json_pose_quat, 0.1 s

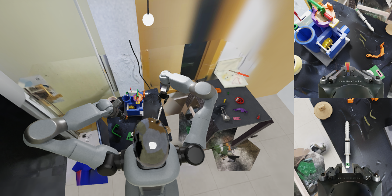R 506 -149 68, -20 8 -98, 37 93 0, 27. L 367 158 169, 23 -31 -92, -80 -60 0, 8. Camera -173 16 1247, 54 -3 -84, -8 -100 -2
{"right": {"position": [0.506, -0.149, 0.068], "rotation": [0.108, -0.185, -0.977, -0.019], "gripper": 0.027}, "left": {"position": [0.367, 0.158, 0.169], "rotation": [0.090, 0.876, -0.441, 0.176], "gripper": 0.008}}

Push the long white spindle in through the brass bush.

{"right": {"gripper": 0.026}, "left": {"position": [0.394, 0.148, 0.177], "rotation": [0.078, 0.905, -0.375, 0.183], "gripper": 0.000}}
